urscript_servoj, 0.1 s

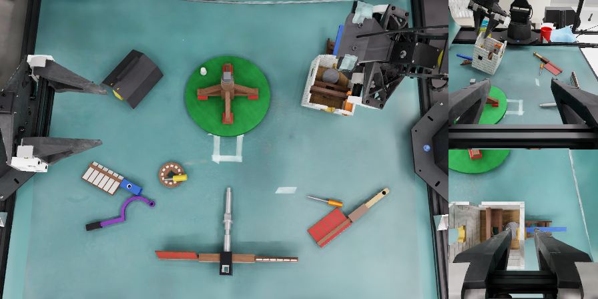R joints -19 -25 51 -22 36 5, 136 -204 152, 38 42 -82, 92 -23 31, 23. L joints -1 -54 68 -1 -7 -2, -6 176 272, -1 -99 -15, -100 1 3, 67. Camera -165 -11 786, 22 2 -98, 1 -100 -2
servoj([-0.3363, -0.4411, 0.8905, -0.3886, 0.6314, 0.0819]) # right
rq_move(166) # right
servoj([-0.0220, -0.9455, 1.1852, -0.0122, -0.1145, -0.0310]) # left
rq_move(0) # left

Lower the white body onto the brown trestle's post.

servoj([-0.3353, -0.4418, 0.8960, -0.3893, 0.6295, 0.0825]) # right
rq_move(169) # right
